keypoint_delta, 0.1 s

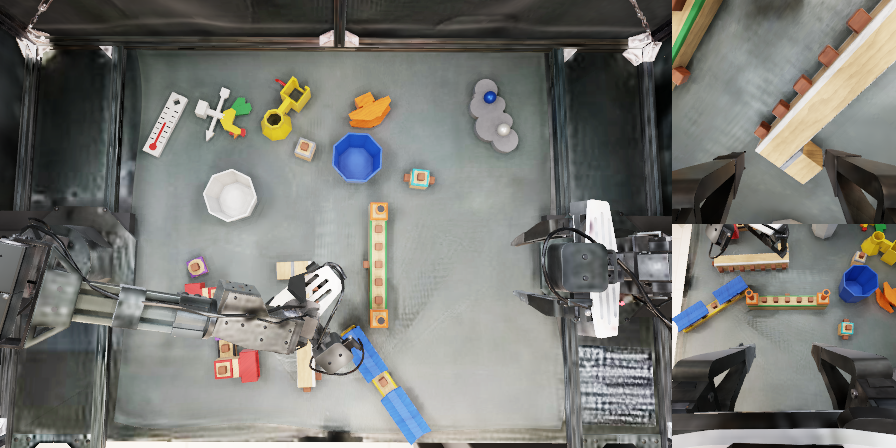R 244 591 1, -57 82 -1, 0 2 100, 55. L -53 794 -27, 4 98 20, -76 15 -63, 60. Camera 864, 1 100 10, 100 -1 0

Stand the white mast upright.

R500500500500500495500500504 L506498463480495516513504482
